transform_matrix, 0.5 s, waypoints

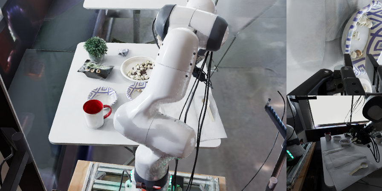R 536 -6 88, -23 66 -72, -25 67 70, 23. Camera -565 -30 1063, 71 8 -70, 13 -99 1
matrix: -0.941 -0.250 -0.230 0.536 -0.339 0.673 0.657 -0.006 -0.009 0.696 -0.718 0.088; gripper: 0.023

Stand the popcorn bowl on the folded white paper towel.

matrix: -0.938 -0.180 -0.295 0.524 -0.346 0.497 0.796 0.044 0.003 0.849 -0.528 0.026
